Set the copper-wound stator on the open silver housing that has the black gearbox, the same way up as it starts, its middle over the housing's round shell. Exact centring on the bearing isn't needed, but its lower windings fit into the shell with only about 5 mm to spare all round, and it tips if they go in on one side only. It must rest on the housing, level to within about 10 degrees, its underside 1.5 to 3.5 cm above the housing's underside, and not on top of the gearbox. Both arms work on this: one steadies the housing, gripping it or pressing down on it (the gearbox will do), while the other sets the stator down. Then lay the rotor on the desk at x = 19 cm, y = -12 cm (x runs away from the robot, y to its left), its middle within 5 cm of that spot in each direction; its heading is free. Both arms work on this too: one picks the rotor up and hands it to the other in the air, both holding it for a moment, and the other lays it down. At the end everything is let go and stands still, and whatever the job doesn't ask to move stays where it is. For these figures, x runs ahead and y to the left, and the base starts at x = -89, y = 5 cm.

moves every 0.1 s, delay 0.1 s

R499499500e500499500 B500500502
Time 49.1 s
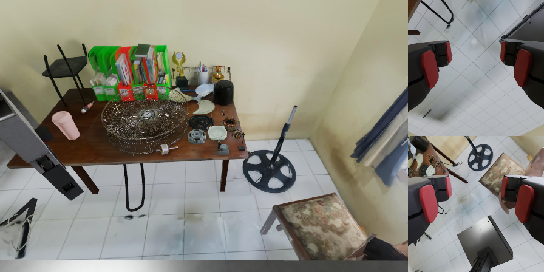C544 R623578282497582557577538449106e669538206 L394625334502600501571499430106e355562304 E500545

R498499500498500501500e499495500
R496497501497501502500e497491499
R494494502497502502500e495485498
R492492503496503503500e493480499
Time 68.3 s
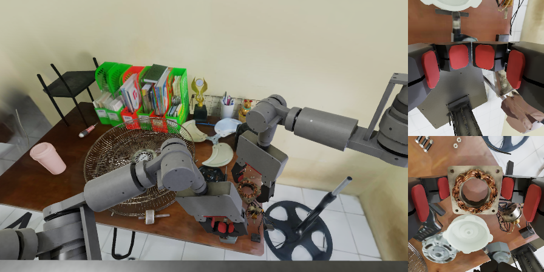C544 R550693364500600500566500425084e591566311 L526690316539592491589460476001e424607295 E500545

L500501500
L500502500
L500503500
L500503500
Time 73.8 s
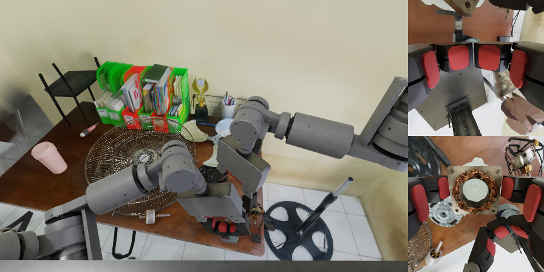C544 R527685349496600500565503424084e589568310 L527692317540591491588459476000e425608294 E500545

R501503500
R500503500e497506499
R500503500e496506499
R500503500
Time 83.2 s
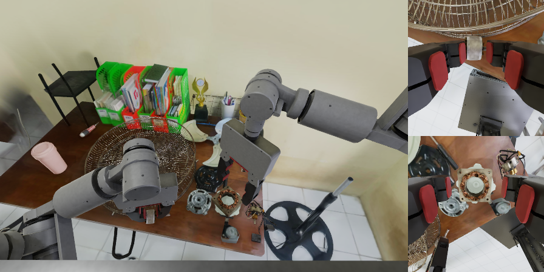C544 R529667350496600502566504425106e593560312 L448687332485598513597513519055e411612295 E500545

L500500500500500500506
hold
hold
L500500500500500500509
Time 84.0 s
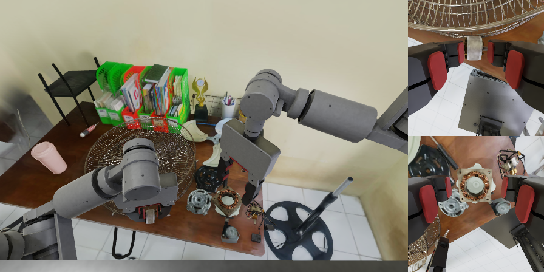C544 R529667350496600502566504425106e593560312 L448687332485598513597513519061e411612295 E500545

hold
hold
L500500500500500500510
hold
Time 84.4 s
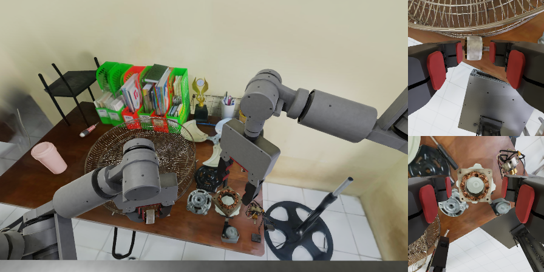C544 R529667350496600502566504425106e593560312 L448687332485598513597513519065e411612295 E500545

hold
L500500500500500500505
L501500500500500500506
hold
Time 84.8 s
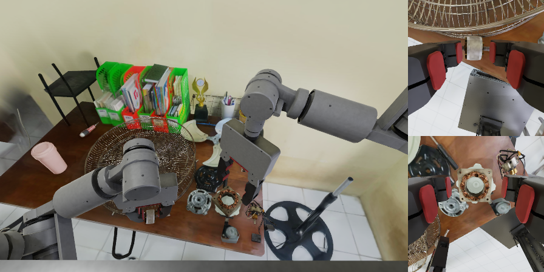C544 R529667350496600502566504425106e593560312 L448687332485598513597513519063e411612295 E500545

hold
L500500500500500500509
hold
hold
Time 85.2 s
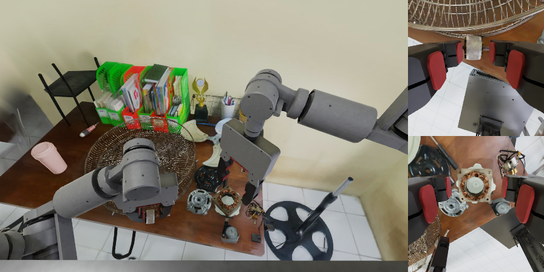C544 R529667350496600502566504425106e593560312 L448687332485598513597513519058e411612295 E500545

L500500500500500500506
L500500500500500500507
hold
hold
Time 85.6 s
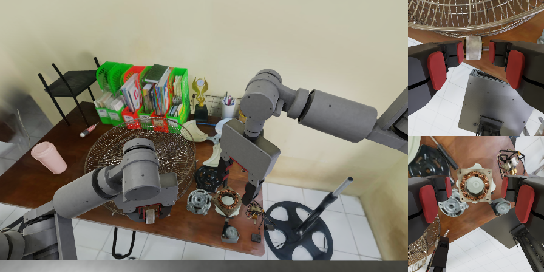C544 R529667350496600502566504425106e593560312 L448687332485598513597513519057e411612295 E500545

L500500500500500500505
hold
hold
hold
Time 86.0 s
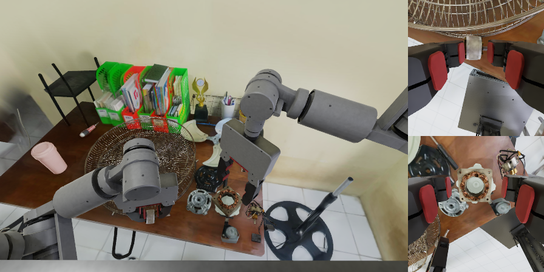C544 R529667350496600502566504425106e593560312 L448687332485598513597513519055e411612295 E500545

L500500500500500500507
hold
hold
L500500500500500500506
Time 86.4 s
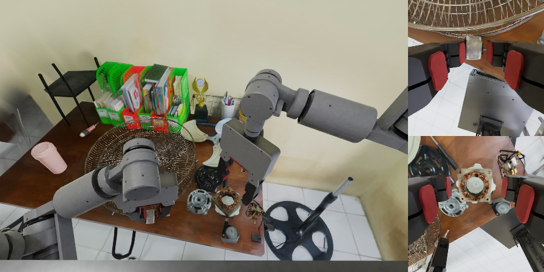C544 R529667350496600502566504425106e593560312 L448687332485598513597513519057e411612295 E500545

hold
hold
hold
L500500500500500500508
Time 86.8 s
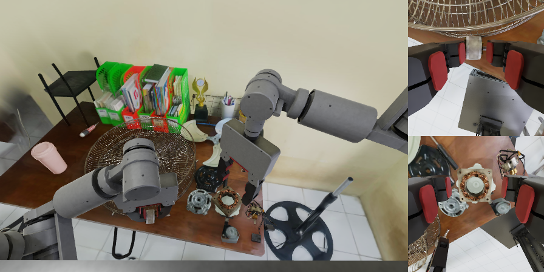C544 R529667350496600502566504425106e593560312 L448687332485598513597513519059e411612295 E500545

hold
hold
L500501500500500500506
hold
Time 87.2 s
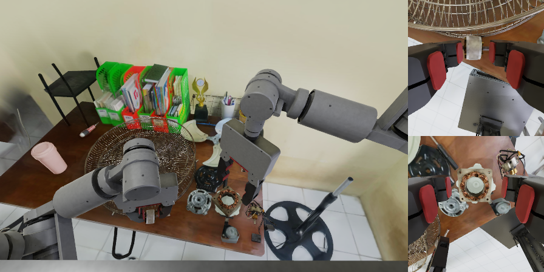C544 R529667350496600502566504425106e593560312 L448687332485598513597513519064e411612295 E500545

hold
hold
L500500500500500500508
hold
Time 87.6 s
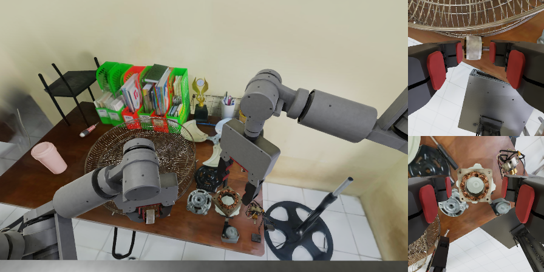C544 R529667350496600502566504425106e593560312 L448687332485598513597513519064e411612295 E500545

hold
L500500500500500500506
L499500500500500500505
hold
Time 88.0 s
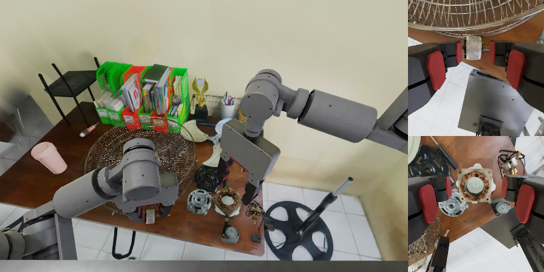C544 R529667350496600502566504425106e593560312 L449687332485598513597513519061e411612295 E500545

hold
L500500500500500500507
hold
hold
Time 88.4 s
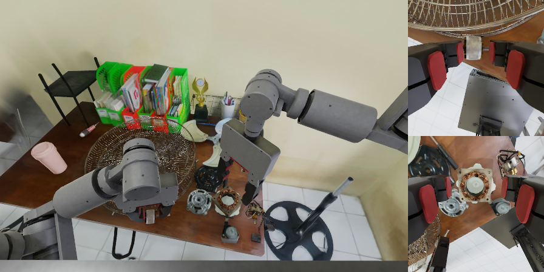C544 R529667350496600502566504425106e593560312 L449687332485598513597513519057e411612295 E500545

L500500500500500500506
L500500500500500500505
hold
hold
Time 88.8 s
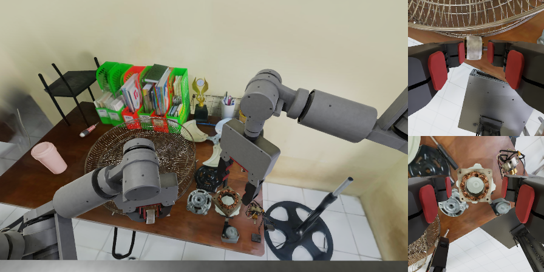C544 R529667350496600502566504425106e593560312 L448687332485598513597513519054e411612295 E500545

L500500500500500500508
hold
hold
L500500500500500500506
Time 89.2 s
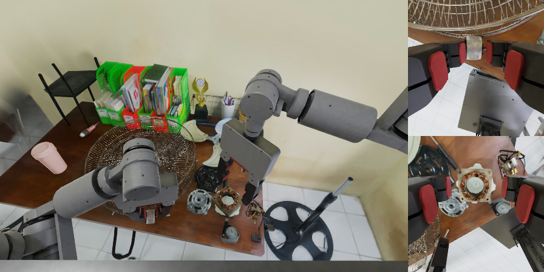C544 R529667350496600502566504425106e593560312 L449687332485598513597513519057e411612295 E500545

hold
hold
hold
L500500500500500500508
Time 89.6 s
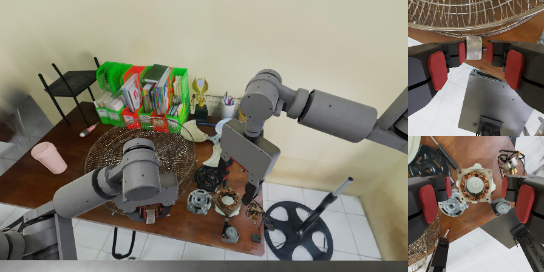C544 R529667350496600502566504425106e593560312 L449687332485598513597513519059e411612295 E500545

hold
hold
L500500500500500500506
L500500500500500500505
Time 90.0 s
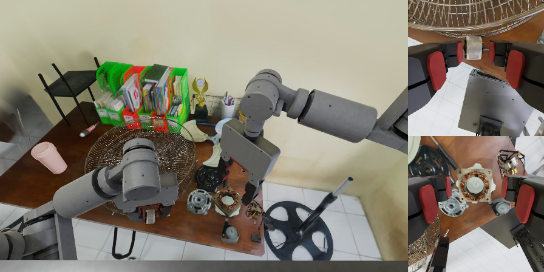C544 R529667350496600502566504425106e593560312 L449687332485598513597513519064e411612295 E500545

hold
hold
L500500500500500500507
hold
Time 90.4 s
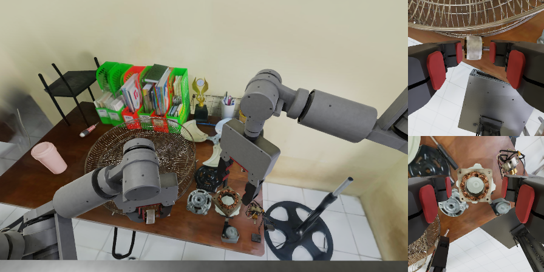C544 R529667350496600502566504425106e593560312 L448687332485598513597513519064e411612295 E500545

hold
L500500500500500500506
L500500500500500500505
hold
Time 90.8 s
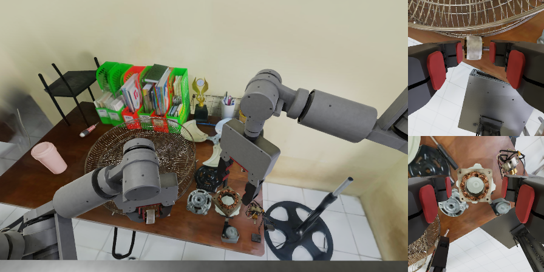C544 R529667350496600502566504425106e593560312 L448687332485598513597513519061e411612295 E500545

hold
L500500500500500500508
hold
hold
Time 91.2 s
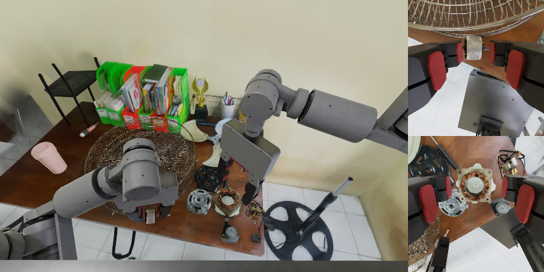C544 R529667350496600502566504425106e593560312 L448687332485598513597513519057e411612295 E500545

L500500500500500500506
hold
hold
hold
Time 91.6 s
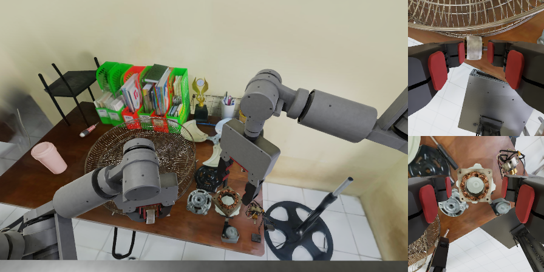C544 R529667350496600502566504425106e593560312 L448687332485598513597513519054e411612295 E500545

L500500500500500500508
hold
hold
L499501500500500500505
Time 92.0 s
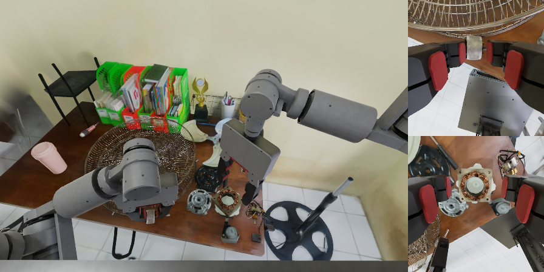C544 R529667350496600502566504425106e593560312 L448687332485598513597513519057e411612295 E500545

L499501500
L498502500
L498502500
L498502500500500500508
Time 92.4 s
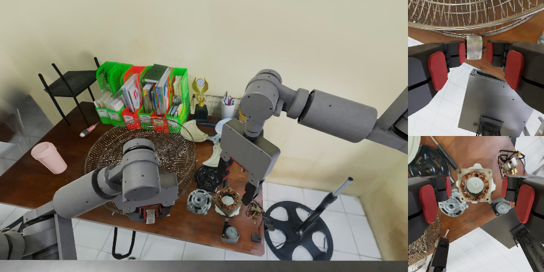C544 R529667350496600502566504425106e593560312 L448688332485598513597513519059e411612295 E500545

L498502500
L499502500
L499502501500500500506e502504496
L499502501500500500505e503505495
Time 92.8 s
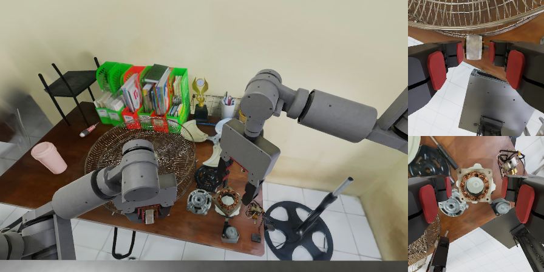C544 R529667350496600502566504425106e593560312 L447688332484598513597513519064e410612295 E500545

L499502500
L500502500
L499503501500500500508
L500502500
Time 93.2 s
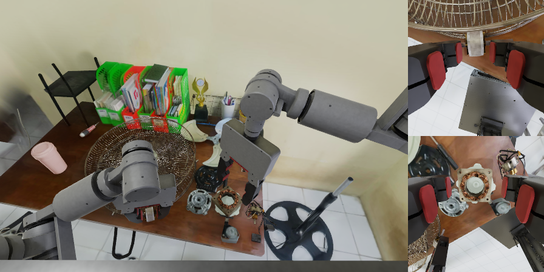C544 R529667350496600502566504425106e593560312 L447689332484598513597513519065e411613294 E500545

hold
hold
L499500500500500500460
L499500500500500500460
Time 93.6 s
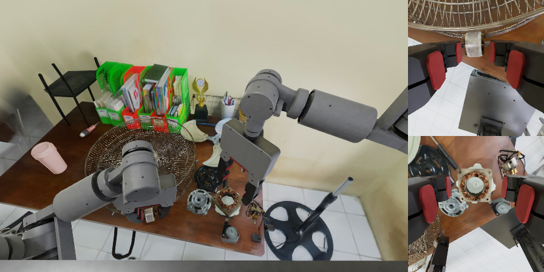C544 R529667350496600502566504425106e593560312 L447689332485598513597513519048e411614293 E500545

L500500500500500500480
L500500500500500500493
L500498500
L500500500
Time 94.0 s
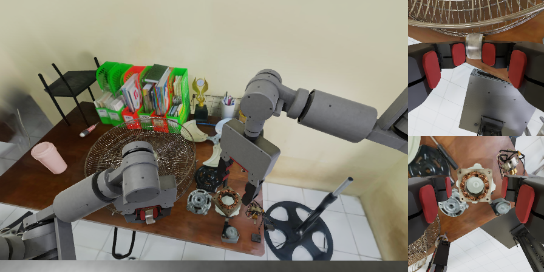C544 R529667350496600502566504425106e593560312 L447689331485598512597513518011e411614293 E500545

hold
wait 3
L505498498
L510496495
L512494495
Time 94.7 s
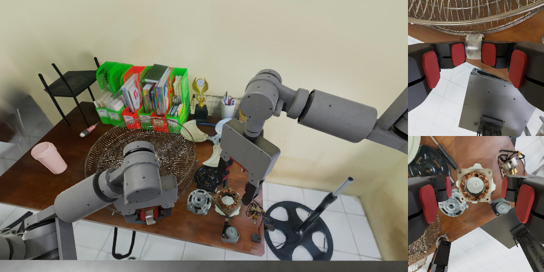C544 R529667350496600502566504425106e593560312 L448689331485598512597513519009e412614293 E500545

L508496497
L509498498500505500497
L512499498500510500497
L513499498500510500497
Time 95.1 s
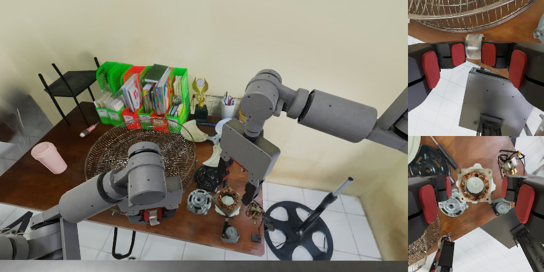C544 R529667350496600502566504425106e593560312 L452688329485598513598513514009e415613293 E500545

L513499499500510500497
L513500500500511500497
L512500500500511500497
L508499500500507500497
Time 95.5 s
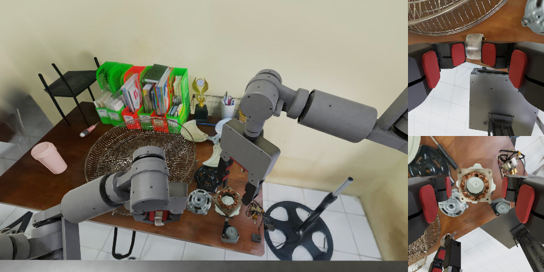C544 R529667350496600502566504425106e593560312 L458687329487598515599513498009e416612294 E500545

L507500500500506500497
L509500500500507500497
L509500500500507500497e506503495
L508500500500507500497e506504494
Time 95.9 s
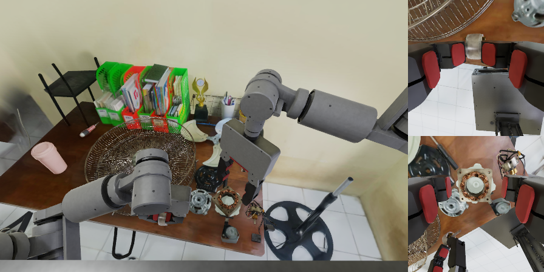C544 R529667350496600502566504425106e593560312 L461687329489598516598513488009e417611294 E500545

L507500500500506500497
L503500500500503500497
L504501499500502500497
L505501500500503500497
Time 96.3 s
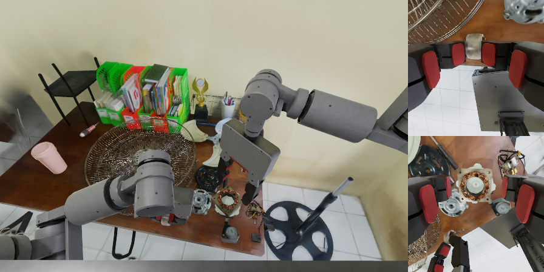C544 R529667350496600502566504425106e593560312 L464687329490598517597513481009e418612293 E500545

L505501500500503500497
L504501500500503500497e505505494
L504501500e506505493
L504501499500502500497
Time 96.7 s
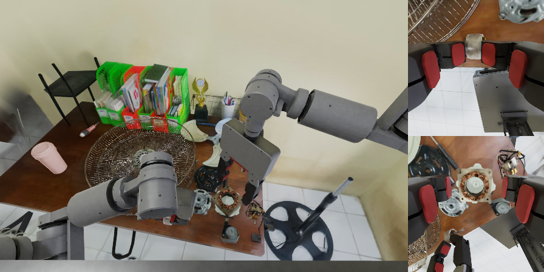C544 R529667350496600502566504425106e593560312 L466687329491598518596513476009e420612293 E500545

L504500499
L503500500500501500497
L502501500
L502501500
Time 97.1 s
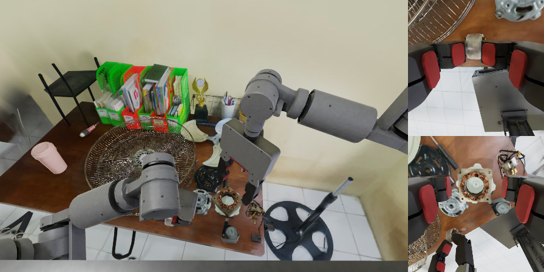C544 R529667350496600502566504425106e593560312 L467688328491598517596513475009e421612292 E500545

L502501500e504504495
L502501500e504505494
L502501500
L503501500
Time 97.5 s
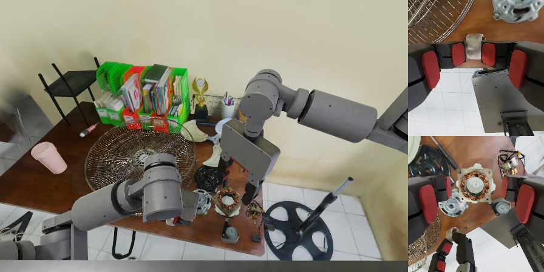C544 R529667350496600502566504425106e593560312 L468688329491598518596513474009e422613290 E500545

L502502499
L502501500
L503501500
L503501500
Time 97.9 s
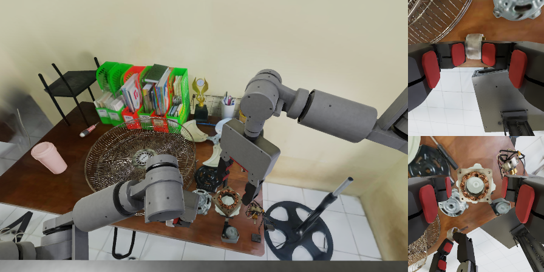C544 R529667350496600502566504425106e593560312 L468689328491598517596514475009e423613290 E500545

L502501500
Le501504496
Le501504496
hold
